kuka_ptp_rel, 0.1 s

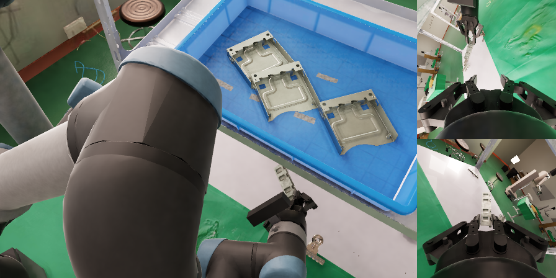R joints -225 -37 114 -180 -34 -125, 633 -411 81, 68 49 -54, 71 -26 65, 28. L joints -235 -37 123 -227 -83 52, 486 -164 109, 54 -56 -63, -76 1 -65, 59. Camera 249 -602 846, 35 48 -80, 81 -58 0

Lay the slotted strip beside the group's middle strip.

R: PTP_REL {A1 0.04, A2 0.47, A3 -1.02, A4 0.36, A5 0.09, A6 1.42}
R: GRIP(0.1)
L: PTP_REL {A1 -0.08, A2 -0.07, A3 0.49, A4 -0.47, A5 -0.19, A6 0.06}
L: GRIP(59.1)
